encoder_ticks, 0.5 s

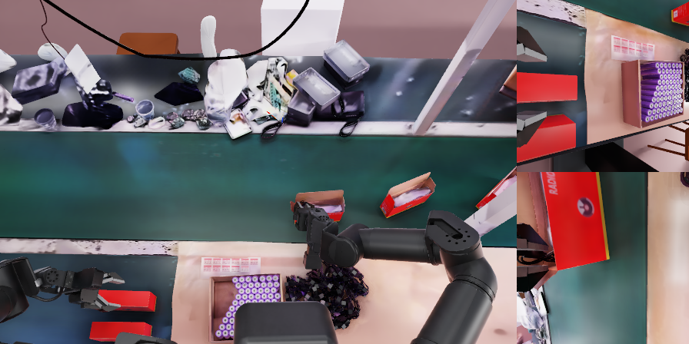R joints 99 -142 -60 -105 64 15 47, 498 -85 100, 66 17 -73, -9 98 15, 17. L joints 14 110 -45 -93 35 -42 -37, 220 428 141, -1 -59 -81, -100 0 1, 57. Camera 18 25 1304, 44 2 -90, 2 -100 -1
3171,436,1365,848,2774,2213,2577,17,2211,3301,1531,991,2447,1569,1628,57

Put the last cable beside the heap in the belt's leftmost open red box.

3176,442,1366,851,2775,2218,2568,30,2210,3301,1531,989,2447,1569,1629,58
